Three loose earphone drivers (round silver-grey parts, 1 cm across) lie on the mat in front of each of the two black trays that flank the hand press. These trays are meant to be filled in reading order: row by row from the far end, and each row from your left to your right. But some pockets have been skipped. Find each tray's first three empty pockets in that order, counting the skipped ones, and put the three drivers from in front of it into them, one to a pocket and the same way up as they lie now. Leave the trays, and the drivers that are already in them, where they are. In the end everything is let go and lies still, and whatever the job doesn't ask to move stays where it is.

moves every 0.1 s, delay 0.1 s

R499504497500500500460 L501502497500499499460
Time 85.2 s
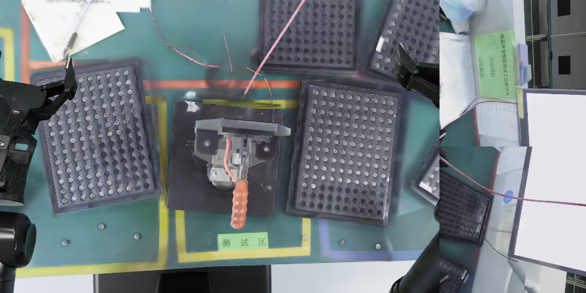C585 R586640297480557579597499525108e575639182 L444673298515526595599501484107e431638160

R498508493500500500460 L503504493499498498460
R495523479499501501460 L509513479497493493460e499496484
R492535468498501501460 L514519467495489489460e503493475
R489546456497503503460e481498439 L521527455491488488460
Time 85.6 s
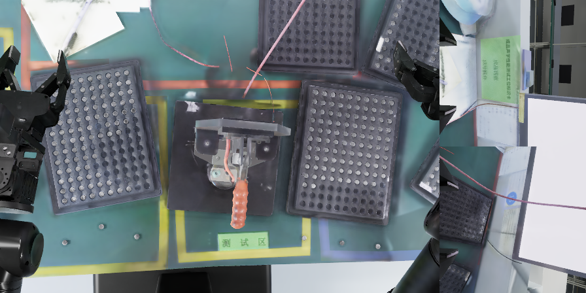C585 R584646292480557580597499525062e571639176 L445676293509528596600494492062e432638157

R489549452497505504468e479492434 L523527452490487486468
R490551447495507505483 L524527451487486486483e515488469
R488550446494508506494 L522526450485486487494e507487472
R488548445492510507500 L524522451484489488500
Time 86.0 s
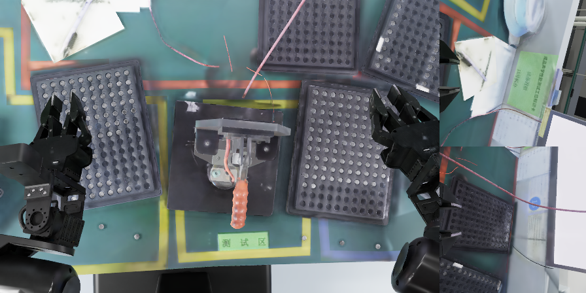C585 R579664275483558579598506517025e563636153 L452687274496542590596477515025e439634144

R487548444490512508500 L524523450482489488500
R484546443488514509500e503471454 L522520451481490490500e507488480
R484545442486515509500e503472461 L521519451480491491500e499490484
R485542442482516508500 L522517453479494492500
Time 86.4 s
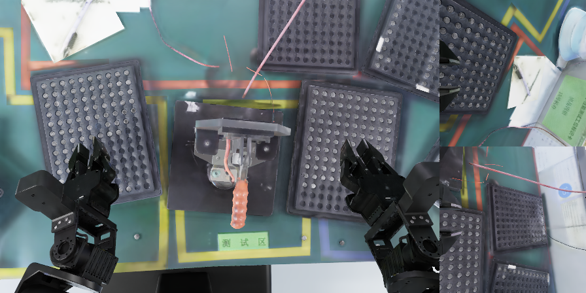C585 R573683251492568573598519493024e562626132 L461697252490569572587470540025e444629135

R484539442479518508500 L523516454478494492500
R484532448478517507500e502489488 L520513456478495493500e502496495
R485528451477516506500e505495495 L519513457478496494500e496499499
R487525456476514505500 L518512458478499496500
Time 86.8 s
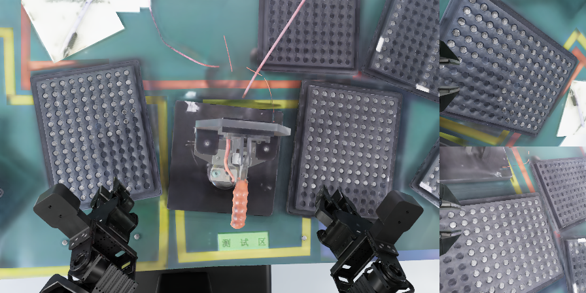C585 R568696232500585552591522464024e562621126 L468704234493587548581477554025e445627132

R487523457476513504500 L520511459477500495500
R491518464477512503500e503509511 L517509462478501496500e499506508
R491516465476511503500e505511513 L515509464479502497500e495508511
R493512475481507502500 L513508471483503498500
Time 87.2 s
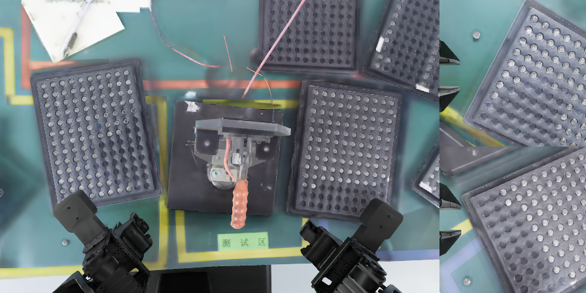C585 R564704214502598519581510442024e562623128 L476708217498599516580491560025e446628133

R492509482486505502500 L510506479487503499500
R496505490492503501500 L506503488493502499500e489505508
R498503496496502501500e517500502 L503501495497501499500e481505507
R499501499e517498500 L500501498
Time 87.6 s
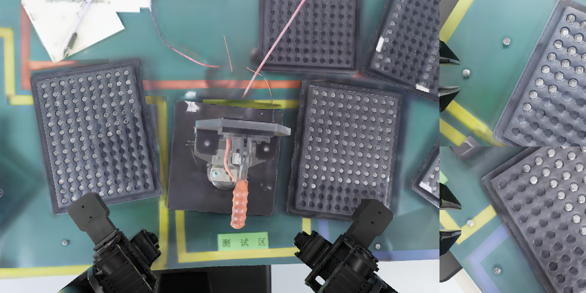C585 R561707208500600502576501435024e562626132 L479710209500600501582499558025e444630136

R499502497
R498501497
R499501498
hold
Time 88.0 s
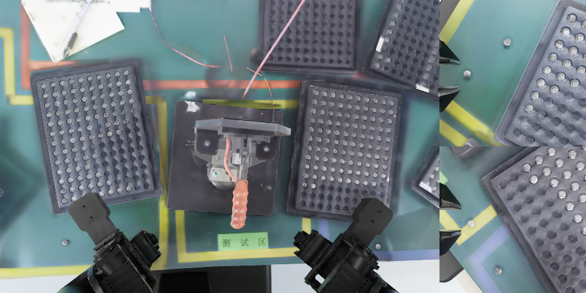C585 R561708207500600501576500435024e566625132 L479710208500600500582500557025e441630137

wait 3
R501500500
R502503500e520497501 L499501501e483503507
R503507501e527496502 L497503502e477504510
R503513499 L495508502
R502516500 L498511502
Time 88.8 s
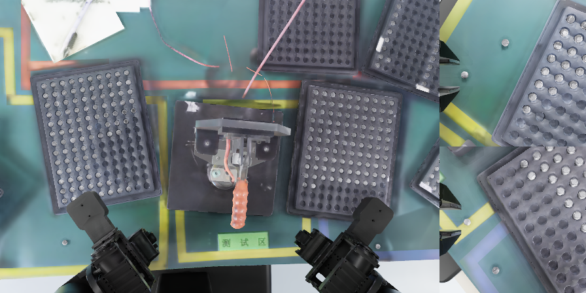C585 R562711207500600500576500435024e573624133 L478712209501600500582500557025e435631140

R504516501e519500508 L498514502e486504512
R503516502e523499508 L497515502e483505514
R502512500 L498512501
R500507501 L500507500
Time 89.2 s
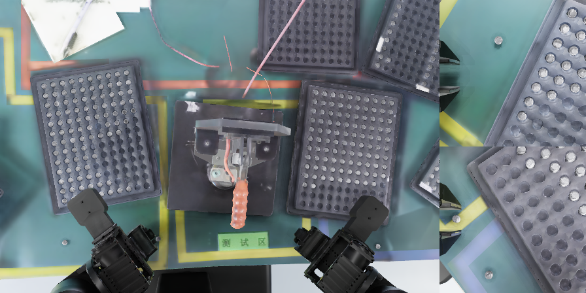C585 R563716207500600500576500435024e578624134 L477716209500600500582500558025e432632143

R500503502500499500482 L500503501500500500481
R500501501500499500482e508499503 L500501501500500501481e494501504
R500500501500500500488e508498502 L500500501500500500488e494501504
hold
